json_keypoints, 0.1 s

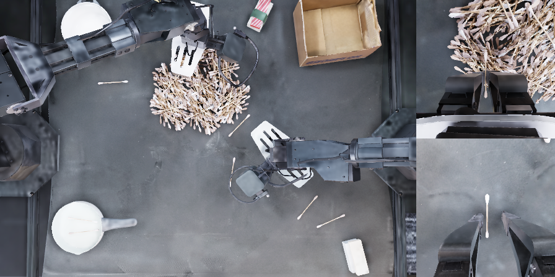R 0 -143 17, 1 1 -100, 76 65 2, 22. L 230 61 44, -1 1 -100, -97 25 1, 1. Camera -9 7 858, 5 1 -100, 0 -100 -1
{"right": {"points": [-0.9, -145.0, 136.6, -15.4, -157.0, 16.2, 16.3, -129.9, 16.9]}, "left": {"points": [231.4, 59.4, 163.6, 220.1, 63.4, 43.8, 240.0, 58.3, 43.5]}}

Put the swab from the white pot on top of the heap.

{"right": {"points": [-0.8, -144.9, 136.4, -15.6, -157.2, 16.0, 16.6, -129.6, 16.7]}, "left": {"points": [233.2, 59.9, 164.8, 222.2, 63.5, 45.0, 241.6, 58.6, 44.7]}}
